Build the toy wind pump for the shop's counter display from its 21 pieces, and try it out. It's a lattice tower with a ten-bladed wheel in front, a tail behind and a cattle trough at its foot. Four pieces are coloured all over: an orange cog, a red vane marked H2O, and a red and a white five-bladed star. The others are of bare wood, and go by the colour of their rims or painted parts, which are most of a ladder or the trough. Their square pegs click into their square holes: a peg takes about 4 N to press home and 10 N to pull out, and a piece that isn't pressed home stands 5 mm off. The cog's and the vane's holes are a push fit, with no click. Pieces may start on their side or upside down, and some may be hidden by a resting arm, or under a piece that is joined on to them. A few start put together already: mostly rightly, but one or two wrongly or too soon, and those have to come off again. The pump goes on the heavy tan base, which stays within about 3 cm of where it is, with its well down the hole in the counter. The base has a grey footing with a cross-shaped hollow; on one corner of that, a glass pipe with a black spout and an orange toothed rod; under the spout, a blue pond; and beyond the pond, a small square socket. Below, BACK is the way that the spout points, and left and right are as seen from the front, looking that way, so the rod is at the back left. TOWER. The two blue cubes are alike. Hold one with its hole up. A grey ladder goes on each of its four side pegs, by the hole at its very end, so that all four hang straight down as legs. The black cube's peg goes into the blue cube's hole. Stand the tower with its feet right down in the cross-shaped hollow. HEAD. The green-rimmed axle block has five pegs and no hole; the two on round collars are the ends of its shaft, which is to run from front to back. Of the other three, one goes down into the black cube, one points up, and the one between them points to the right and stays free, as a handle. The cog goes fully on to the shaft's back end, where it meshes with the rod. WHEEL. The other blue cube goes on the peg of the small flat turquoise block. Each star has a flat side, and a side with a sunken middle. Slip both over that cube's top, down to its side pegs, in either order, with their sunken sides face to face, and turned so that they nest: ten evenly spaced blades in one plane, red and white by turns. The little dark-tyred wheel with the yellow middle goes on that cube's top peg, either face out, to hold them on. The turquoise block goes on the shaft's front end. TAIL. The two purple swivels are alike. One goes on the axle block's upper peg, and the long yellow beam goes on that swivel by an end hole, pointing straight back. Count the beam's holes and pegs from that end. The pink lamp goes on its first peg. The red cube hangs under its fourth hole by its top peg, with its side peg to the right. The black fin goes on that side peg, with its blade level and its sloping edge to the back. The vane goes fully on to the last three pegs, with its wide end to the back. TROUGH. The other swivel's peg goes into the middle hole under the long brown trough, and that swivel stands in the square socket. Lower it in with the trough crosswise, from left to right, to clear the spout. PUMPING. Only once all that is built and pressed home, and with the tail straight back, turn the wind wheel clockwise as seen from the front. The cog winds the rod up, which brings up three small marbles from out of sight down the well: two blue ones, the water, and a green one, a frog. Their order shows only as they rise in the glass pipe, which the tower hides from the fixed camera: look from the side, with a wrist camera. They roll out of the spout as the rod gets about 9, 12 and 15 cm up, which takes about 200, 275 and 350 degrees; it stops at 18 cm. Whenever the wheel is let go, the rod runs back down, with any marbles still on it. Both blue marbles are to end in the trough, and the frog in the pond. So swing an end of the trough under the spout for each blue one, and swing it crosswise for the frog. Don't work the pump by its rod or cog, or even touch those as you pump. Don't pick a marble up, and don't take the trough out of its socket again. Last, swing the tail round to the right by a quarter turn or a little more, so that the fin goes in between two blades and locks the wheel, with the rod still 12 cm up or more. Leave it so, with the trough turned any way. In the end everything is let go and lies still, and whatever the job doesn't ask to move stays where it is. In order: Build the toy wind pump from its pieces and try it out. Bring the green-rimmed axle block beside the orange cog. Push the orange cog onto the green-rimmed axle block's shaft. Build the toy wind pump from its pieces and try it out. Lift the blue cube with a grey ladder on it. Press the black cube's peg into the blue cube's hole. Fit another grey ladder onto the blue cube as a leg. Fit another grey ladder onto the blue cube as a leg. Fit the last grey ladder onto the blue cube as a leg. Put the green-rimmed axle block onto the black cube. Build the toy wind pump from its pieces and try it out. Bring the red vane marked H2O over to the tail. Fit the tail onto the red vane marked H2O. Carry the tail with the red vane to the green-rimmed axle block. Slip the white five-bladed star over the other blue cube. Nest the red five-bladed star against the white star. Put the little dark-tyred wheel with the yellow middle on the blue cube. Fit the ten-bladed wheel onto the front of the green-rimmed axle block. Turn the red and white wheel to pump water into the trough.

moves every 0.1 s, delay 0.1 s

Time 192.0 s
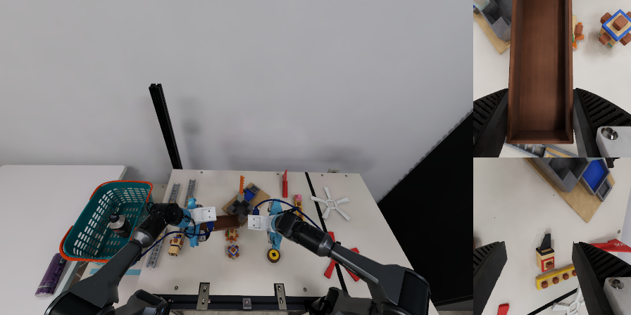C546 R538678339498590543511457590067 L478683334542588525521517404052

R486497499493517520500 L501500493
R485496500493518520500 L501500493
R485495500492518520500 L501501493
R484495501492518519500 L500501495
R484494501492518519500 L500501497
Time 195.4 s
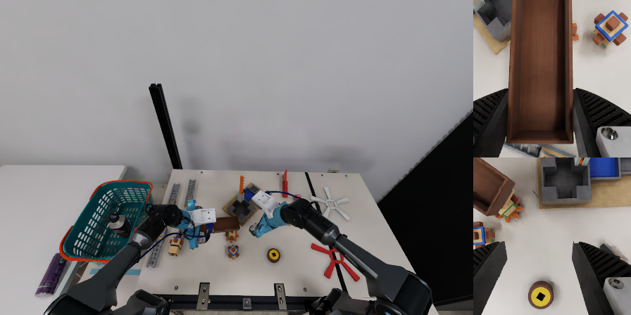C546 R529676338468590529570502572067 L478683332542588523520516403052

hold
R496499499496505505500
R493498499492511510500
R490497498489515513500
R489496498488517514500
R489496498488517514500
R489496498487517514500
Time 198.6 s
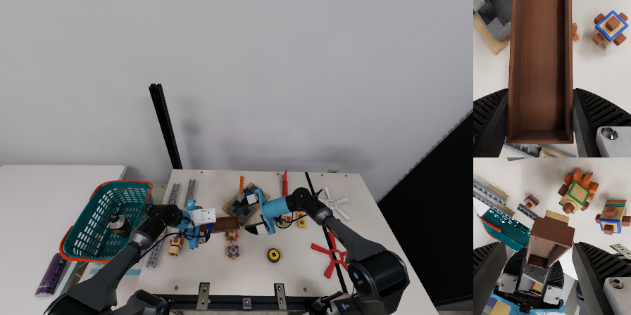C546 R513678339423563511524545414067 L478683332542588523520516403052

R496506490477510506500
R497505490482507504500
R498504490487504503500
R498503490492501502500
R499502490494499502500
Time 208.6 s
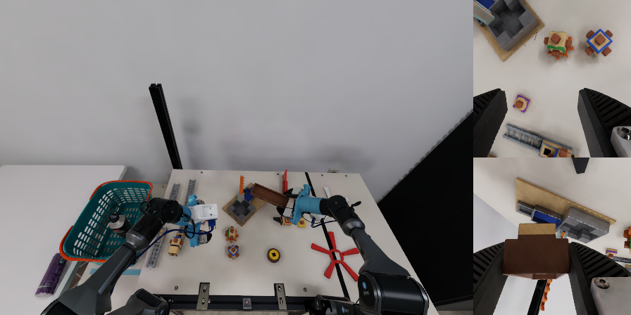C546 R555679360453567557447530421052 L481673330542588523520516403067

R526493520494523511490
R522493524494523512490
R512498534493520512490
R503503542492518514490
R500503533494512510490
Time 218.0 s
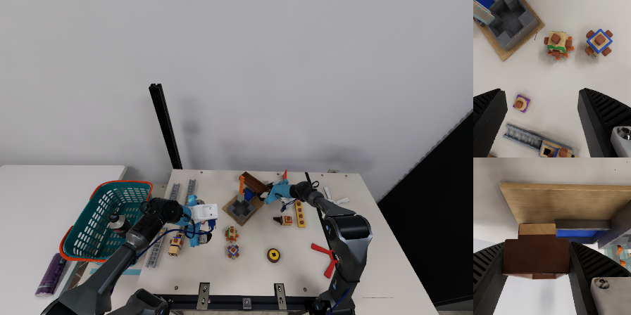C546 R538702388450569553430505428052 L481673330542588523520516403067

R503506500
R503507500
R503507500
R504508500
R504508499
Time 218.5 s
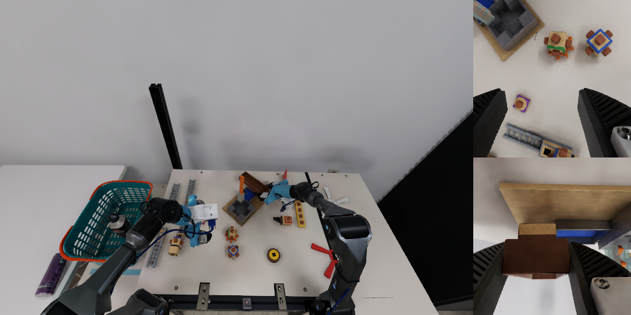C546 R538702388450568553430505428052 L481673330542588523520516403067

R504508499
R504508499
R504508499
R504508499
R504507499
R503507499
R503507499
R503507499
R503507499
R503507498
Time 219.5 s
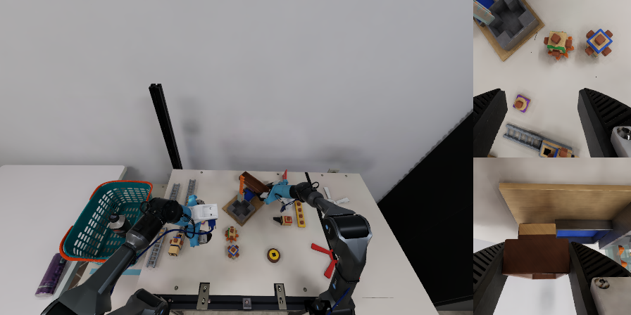C546 R538702388450568553430504428052 L481673330542588523520516403067

R503506498
R503506498
R503506498
R503506498
R503506498
R503506498
R503506499
R503506498
R502505499
R502505499
R502505499
R502505499
R502505499
R502505499
R501497499
R499489500500500500490
R499486500
R499484501
R501484500501500499490
R503483500501501498490
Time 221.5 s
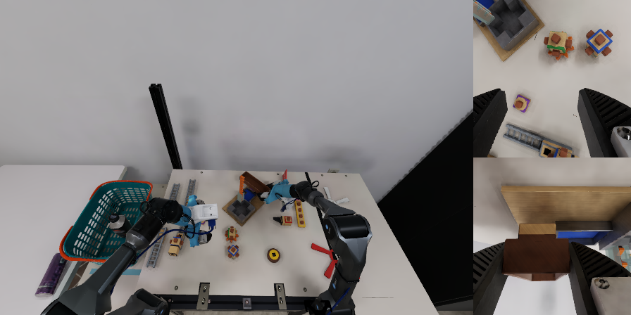C546 R538702388451570552430504429052 L481673330542588523520516403067

R502484500
R500483501
R498483502503499501490
R498484502503499501490
R498483502503499501490
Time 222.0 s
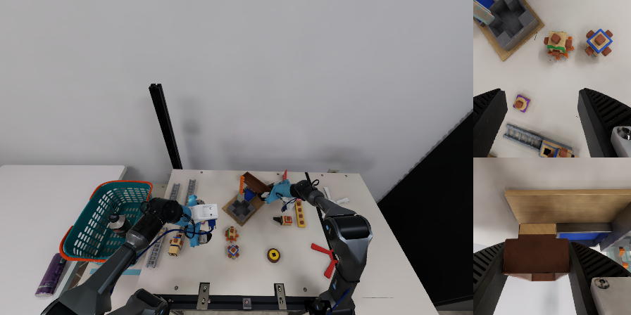C546 R539702388453572551429503430052 L481673330542588523520516403067

R498483502503499501490
R498484502503499501490
R498484502503499501490
R498484502503499501490
R498484502503499501490
R498483502503499501490
R498483502503499501490
R498485502503499501490
R498485502503499501490
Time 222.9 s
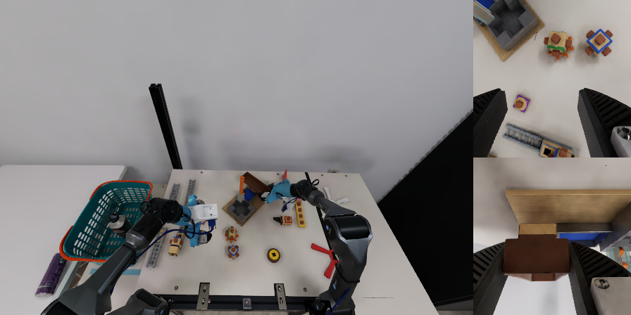C546 R539702388453572551429503429052 L481673330542588523520516403067

R498485502503499501490
R498485502503499501490
R498485502503499501490
R498485502503499501490
R498485502503500501490
R498485502503500501490
R498486502503500501490
R497487502503500502490
R496487501503500502490
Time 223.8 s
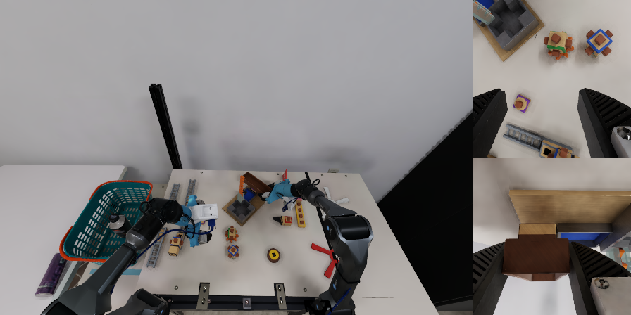C546 R540702388453572551430504429052 L481673330542588523520516403067

R496487502
R496487502
R495487502
R495490502501500502490
R494492502500499501490
R494492502
R494492502
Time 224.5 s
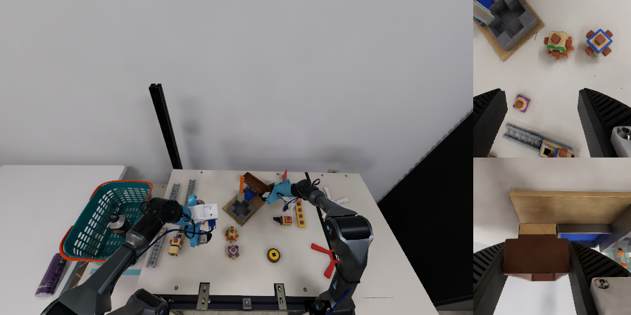C546 R540702387453573550431505428052 L481673330542588523520516403067

R494493502
R494493502
R494493503
R494492502
R494492502
R494493502
R494493502
R494492503
R494493502
R494492502
R494493502
R494493502
R494493503
R494493502
R494492502
R494493502
R494493502
R494493502
R494493502
R494492503
R494493502
R494493502
R495494502
R495494502
R495494502
R497492501
R499490500500500500490
R499487500
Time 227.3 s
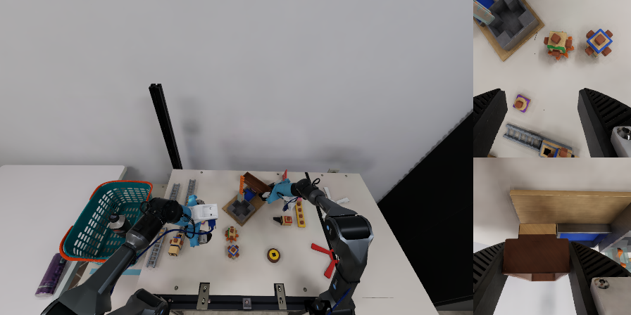C546 R540701387453573550431504428052 L481673330542588523520516403067

R498484501
R495485503502499501490
R493486504503499503490
R493486504504500503490
R494488503503500502490
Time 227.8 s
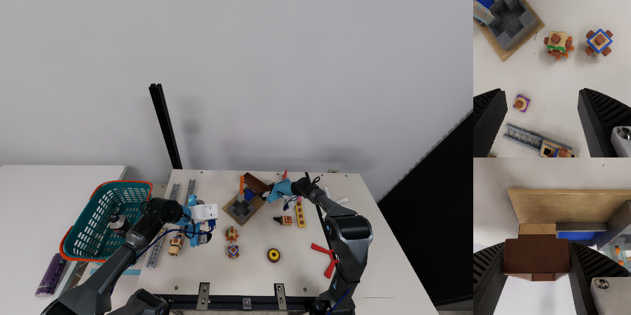C546 R540700387452573549431503428052 L481673330542588523520516403067

R496489503503500502490
R496490502
R496490502
R497490502
R497491502
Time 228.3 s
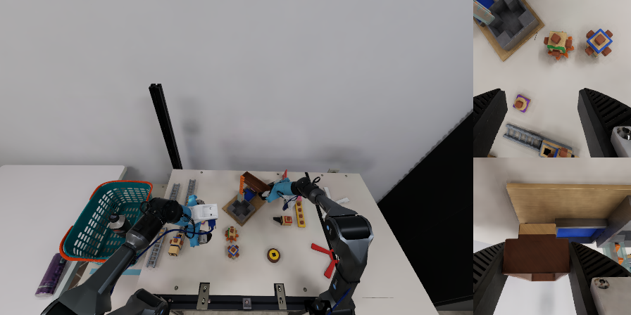C546 R539700387452573549431503427052 L481673330542588523520516403067

R497491502
R497491502
R497491502
R497491502
R497491502
R497491502
R498493501
R499495501
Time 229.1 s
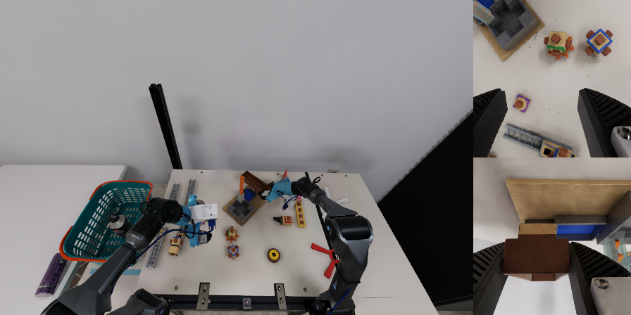C546 R539699388451572550431503428052 L481673330542588523520516403067

R499496501
R499497500
R499497500
R499497500
R499497500
R499497500
R500498500
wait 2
R499502500
R500505501
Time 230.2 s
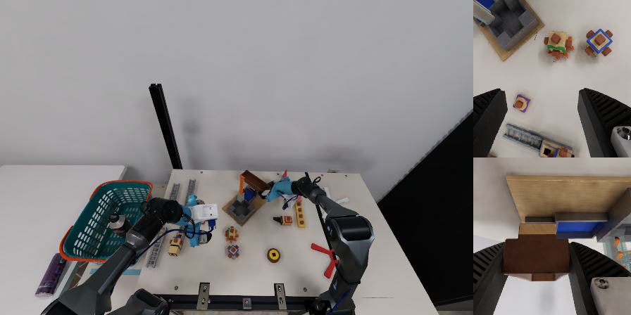C546 R539698388451571550431503428052 L481673330542588523520516403067

R500506501
R500506500
R501507500499500499490
R501507500
R501507500
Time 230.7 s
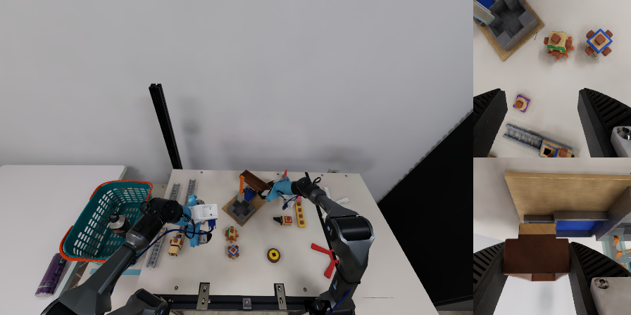C546 R539698388450571550432503427052 L481673330542588523520516403067

R501507501
R502507501
R502507501
R502507501
R501507500
R501507500
R501506500
R502505501
R502505501
R501504501
R501503501
R501502501
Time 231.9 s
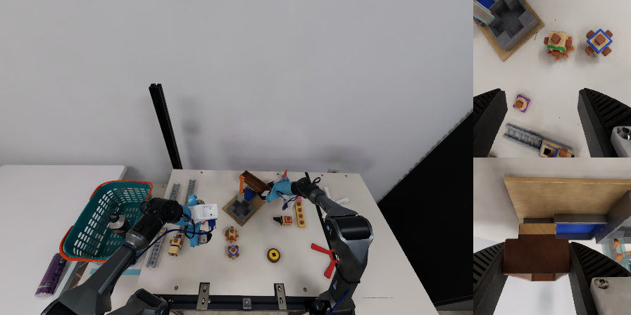C546 R539699388451571550432504427052 L481673330542588523520516403067

R501502501
R501502501
R501502501
R501502501
R501502501
R501502501
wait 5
R500501501
R500502501501500500490
R500503501
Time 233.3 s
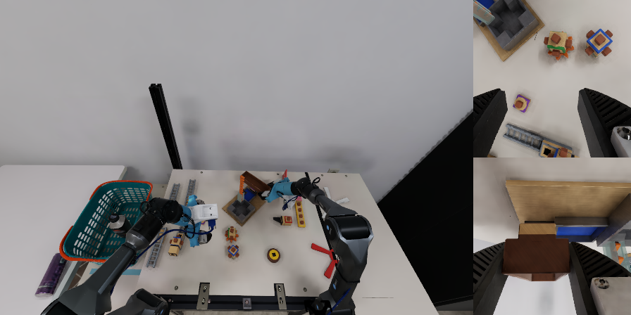C546 R539700388451572550431504427052 L481673330542588523520516403068

R500503501
R499504499
R499505498
R499505498
R500506497
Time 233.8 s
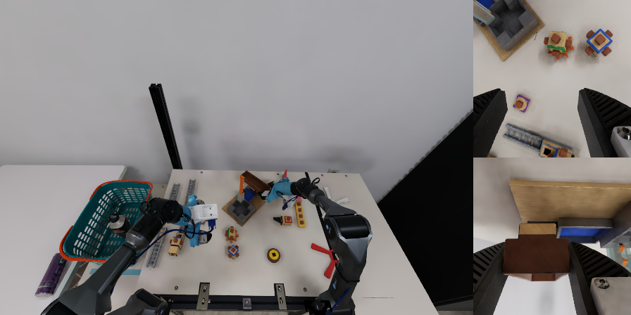C546 R539700389451571551431505427052 L481673330542588523520516403068

R500507497
R499507497
R499507497
R499506497
R499506497
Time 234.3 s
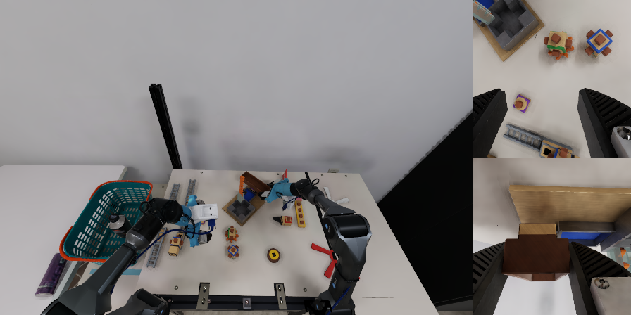C546 R539702389451571551432505427052 L481673330542588523520516403068

R500507497
R500508496
R500508496
R500508497
R500508497
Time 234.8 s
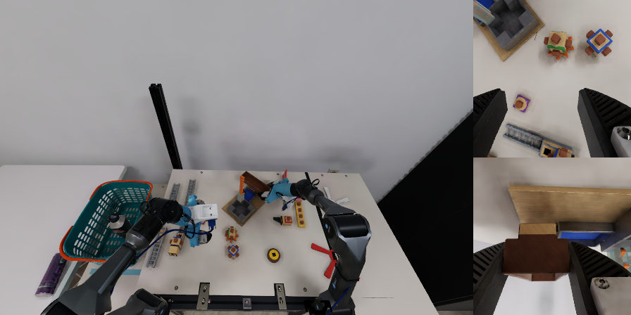C546 R539702389451570551432505427052 L481673330542588523520516403068

R500508497
R500508497
R501508497
R501508497
R501508497
R501508497
R501508497
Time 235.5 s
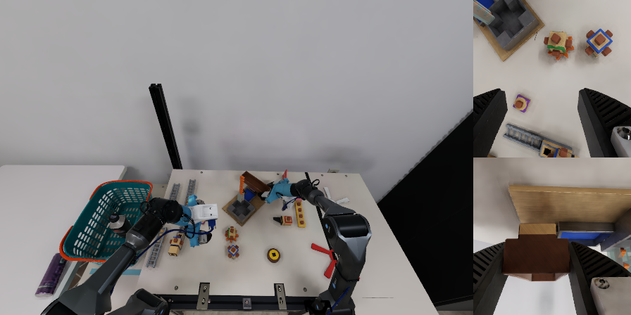C546 R539702389451570551432505427052 L481673330542588523520516403068

R500508497
R500508497
R500500500500500500490
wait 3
R500496500
R500491500
R500488500
R500485500
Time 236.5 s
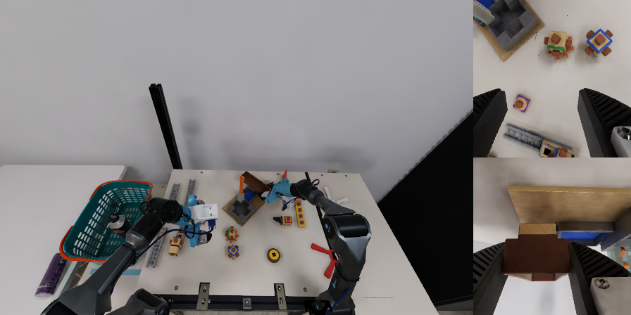C546 R539702389451571551431505428052 L481673330542588523520516403068

R500485498500500499490
R500485496500500499490
R499486496
R498487497
R497487498
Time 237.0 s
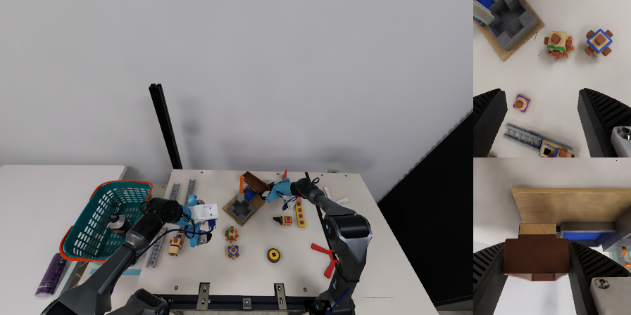C546 R540701389453573551430504429052 L481673330542588523520516403068

R497487498
R497487498
R496487498
R497487498
R497489498
R497491499
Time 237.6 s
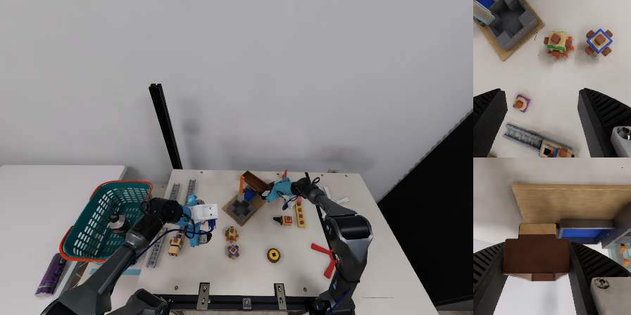C546 R540700389453572551430505429052 L481673330542588523520516403068

R497492499
R497492499
R497492499
R497492499
R497492499
R498493499
R498495500
R499496501
R500498501
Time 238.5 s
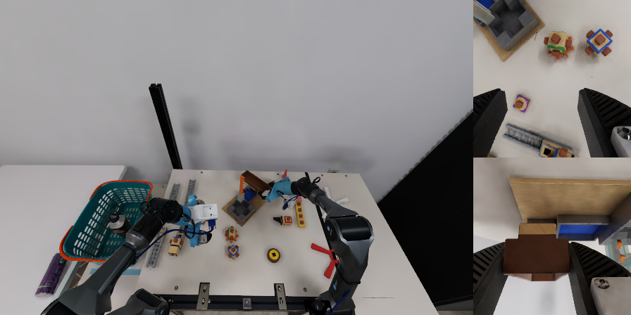C546 R539699388452572551431505428052 L481673330542588523520516403068

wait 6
R499501500
R499504499500500501490
R499505499
R499505499
R500506498
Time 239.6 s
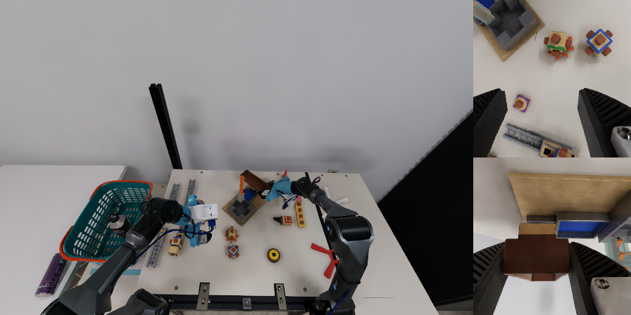C546 R539698389451571551431505427052 L481673330542588523520516403068

R501507498
R501507498
R501507498
R501507498
R501507498
R501507498
R501507498
R501506498
R500505499
R500504499
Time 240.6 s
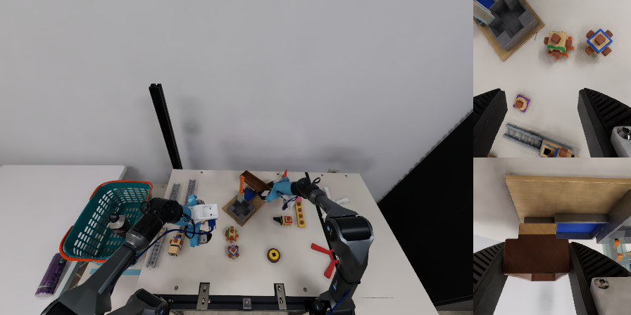C546 R539699388451571551431504427052 L481673330542588523520516403068

R500503500
R500503500
R501503500
R501503500
R500503500
R500503500
R500503500
R501503500
R501503500
R500503500
R500503500
R500503500
R500503500
R500503500
R501503500499501500490
R502503501499502500490
R502503501
R502503501
R502503501
R502503501
R501502501
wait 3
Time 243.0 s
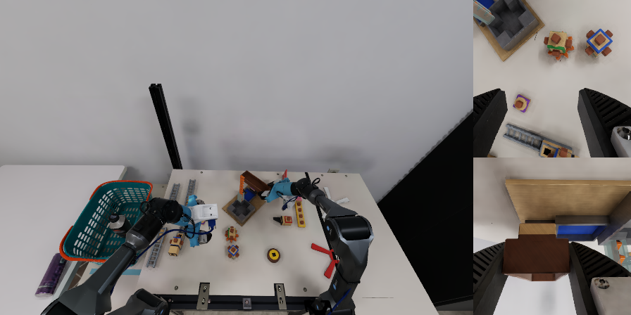C546 R539699388451571551430503428052 L481673330542588523520516403068

hold
R500501500
R500502500500501499490
R500503499
R499503499
R499504499
R499504499
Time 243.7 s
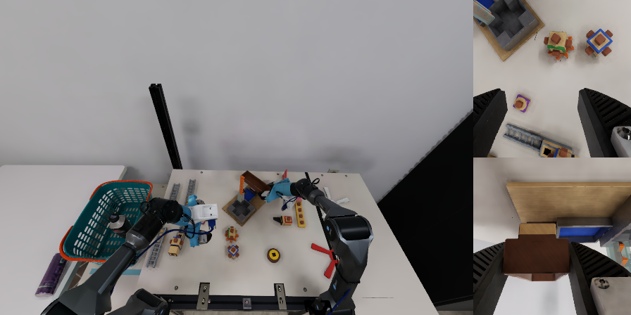C546 R539700388453572551429504429052 L481673330542588523520516403068

R499504499
R499504499
R498503499
R498503499
R498503499
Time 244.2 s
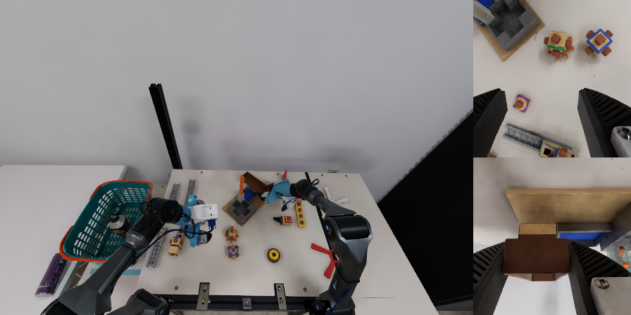C546 R539702388453572551429504430052 L481673330542588523520516403068

R498504500
R499505500
R499505499
R500506499
R500507500
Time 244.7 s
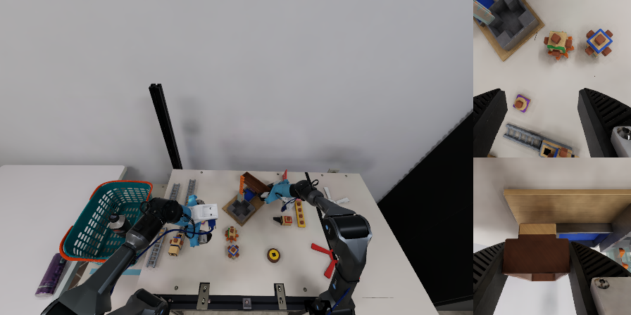C546 R539703388452572551429504429052 L481673330542588523520516403068

R500505500
R500503500
hold
hold
R500501500501500500517
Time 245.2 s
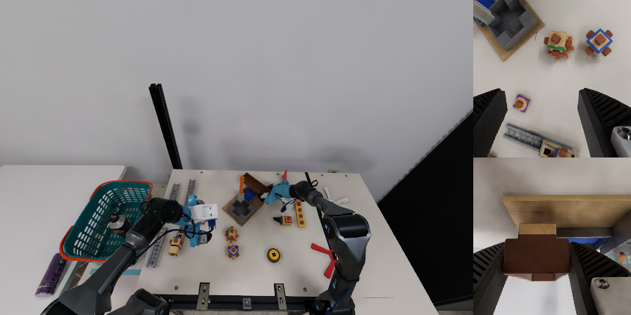C546 R539704388453572551429504429052 L481673330542588523520516403068

R500501500501500500517
R500501500500500500514
R500500499
hold
hold
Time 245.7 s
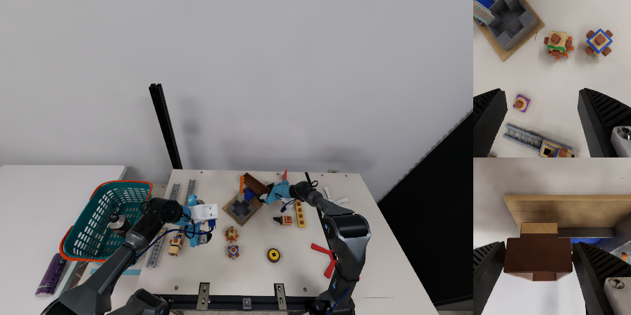C546 R539704388453571552429504430067 L481673330542588523520516403068

hold
R499492498 L495504502498495500480
R499483499 L490509504496489500480
R499472500 L485514505494482499490
R499462500 L480520506492478500500
R498467499 L478522506492476500500
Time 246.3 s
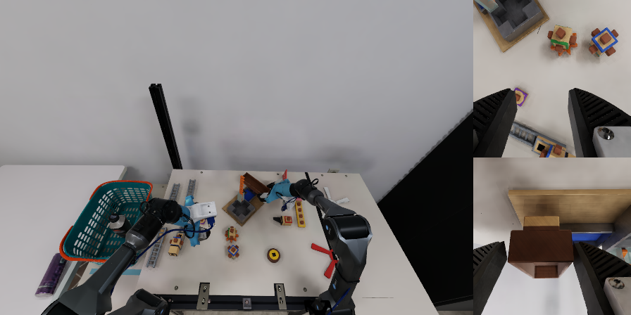C546 R540699389454572552428504430067 L478675331539589525535511407049

R498476498 L477522506492475500500
R498486498 L476523505493475500500
R499490498 L476523504493475500500
R499491499 L476523504493475500500
R499492499 L477523503493475499500
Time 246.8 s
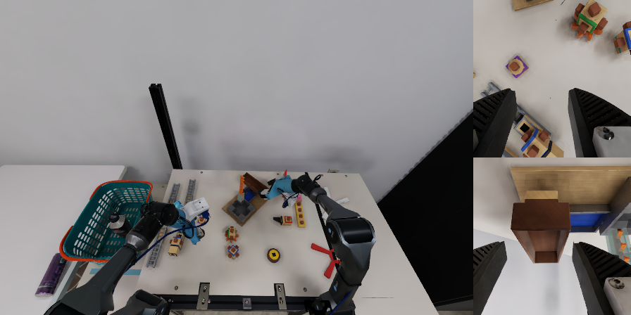C546 R540695388454572551429504430067 L469682333530591529565503424049

R498491500 L476523502493475499500
R498491500 L476523501494475500500
R498491500 L476523500494475500500
R498492499 L476522500494475500500
R498492499 L476522499495475500500
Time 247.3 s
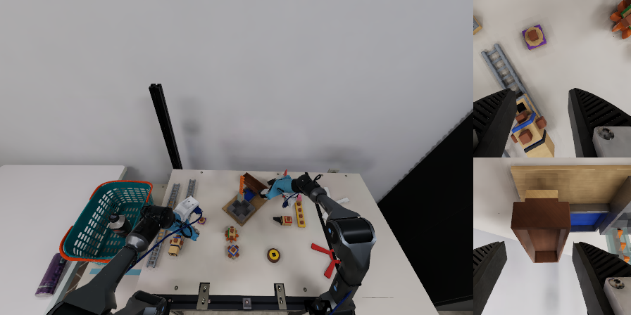C546 R539695388453572551429504430067 L460689335520593530587497451049

R499493499 L477522498495476500500
R499494500 L484517498496483500500
R499495500 L486515498497485500500
R499495500 L487514498498487500500
R499495500 L487514497498487500500
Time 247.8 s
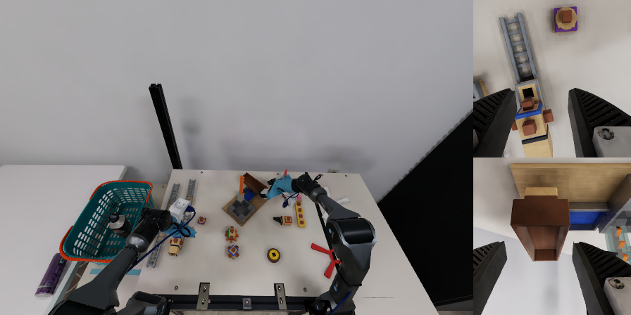C546 R539694388453572551429504430067 L454694335513594531597494476049

R499495500 L488512497498489500500
R499495500 L489511498498490500500
R499495499 L490510498498491500500
R499495499 L491510498498491501500
R499496500 L491510497498492501500
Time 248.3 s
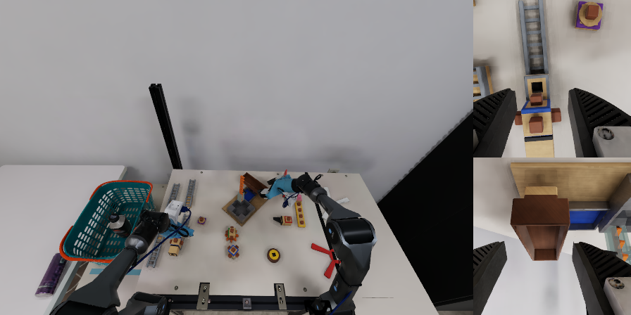C546 R539694388453572551429504430067 L450697334510595531599493490049

R500497500 L493509498498494501500
R500497500 L495508498498496501500
R500497500 L497507499
R499497499 L497507499
R499497499 L498506499
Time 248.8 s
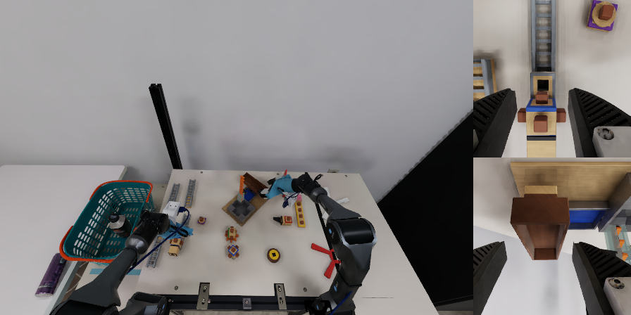C546 R539694388453572551429504430067 L448698334507595531600493496049

R499497500 L498506499
R499497500 L498506499
R500497500 L498506499
R500497500 L498506499
R499497500 L498506499
R499497499 L499504499
R499497499 L499502500
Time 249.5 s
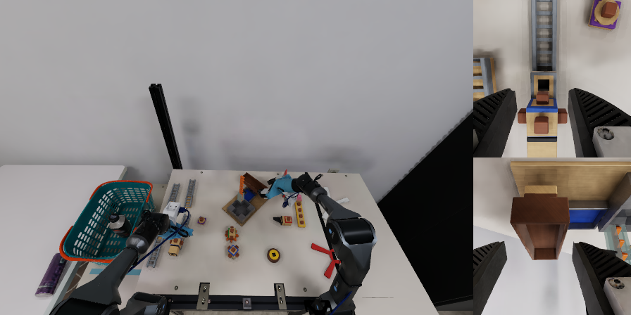C546 R539694388453572551429504430067 L448699334507595530600494496049

R500497500
R500497500
R500497500
R499497500
R499497499
R499497500
R500497500
R500497500
R500497499
R499497500
R499497499
R500497499
R500497500
R500497500
R499497499
R499497499 L501508502
R499497500 L501515504500501499500
R500497500 L501513503
R500497500 L501513503
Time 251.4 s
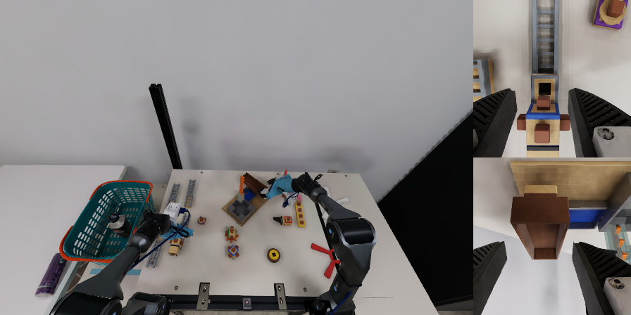C546 R539694388453572551429504430067 L448703335506595530600494496049

R500497500 L503512503
R499497499 L503512503
R499497499 L503510502
R499497500 L503509502
R500498500 L502509502
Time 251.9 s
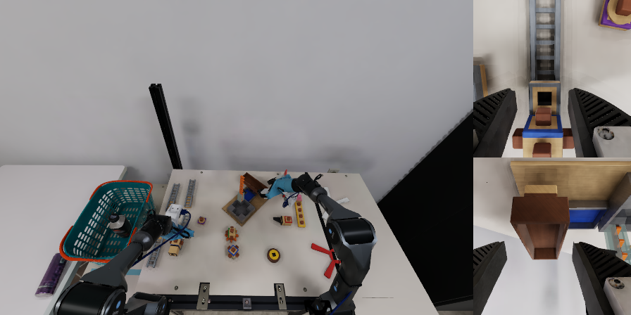C546 R539694388453572551429504430067 L448707336507595530600494496049

R500497500 L502509502
R500497500 L502508502
R499497500 L502505501
R499497499 L502504500
R499497499 L502502499
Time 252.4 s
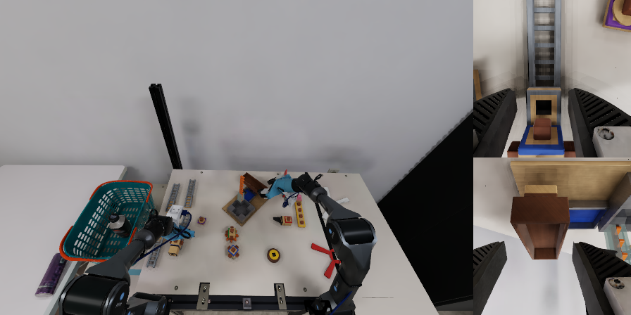C546 R539694388453572551429504430067 L448710337507595530600494496049

R500497500 L502501499
R500497500 L502501499
R500497500 L502501499
R499497499 L502501499
R499497499 L502501499
R500498500 L502501499
L502500499
hold
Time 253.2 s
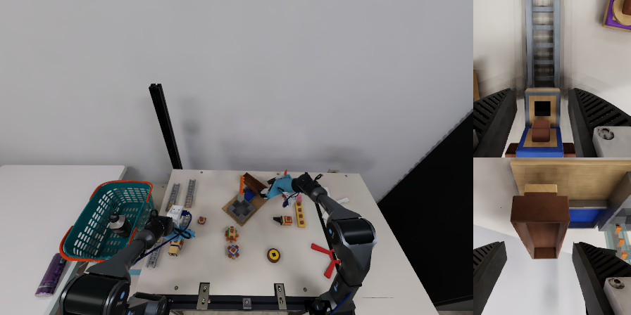C546 R539693388453572552429504430067 L448710337507595530600494496049

hold
R499498499
hold
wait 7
L500500500500500500460
L500500500500500500460
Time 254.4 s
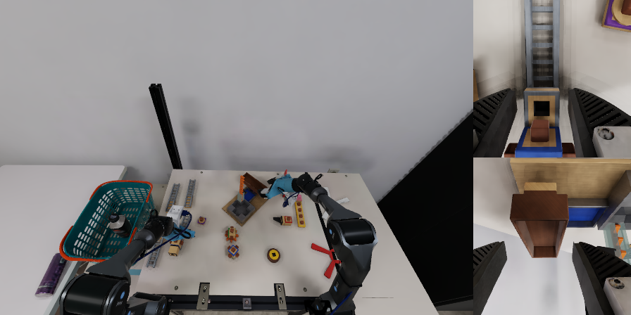C546 R539693388453571552429504430067 L448710337507595530600494496034

L500500500500500500467
L500500500500500500470
L500500500500500500470
L500500500500500500470
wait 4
R498490488498502505480 L500491500
